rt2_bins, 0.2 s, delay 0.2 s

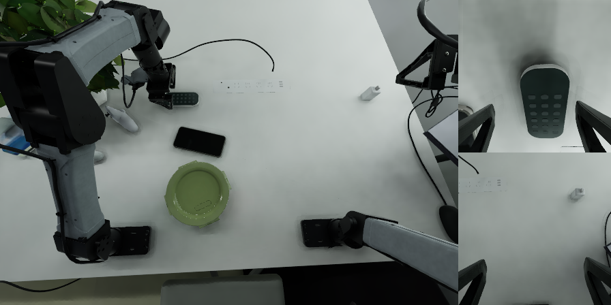R 274 -359 315, 45 -1 -89, -2 -100 1, 98. L 445 181 43, -6 -6 -100, 100 -2 -5, 85. Camera 69 3 552, 31 -3 -95, -4 -100 2

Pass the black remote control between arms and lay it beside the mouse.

0 128 128 128 128 128 128 0 128 128 123 129 128 128 36
